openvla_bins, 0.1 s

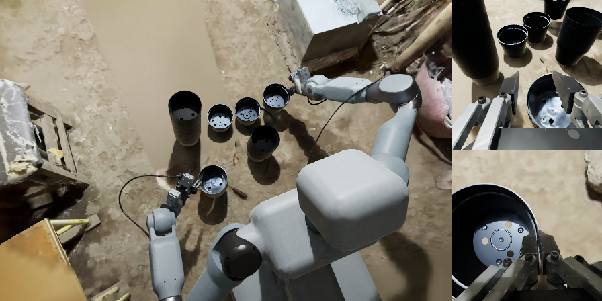R 325 -319 1486, -22 -15 96, 90 -42 14, 4. L -118 88 1213, 37 -56 74, 89 43 -13, 41. Camera 1502, 0 -28 -96

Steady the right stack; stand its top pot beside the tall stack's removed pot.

128 127 133 128 127 128 0 123 130 124 127 129 127 101
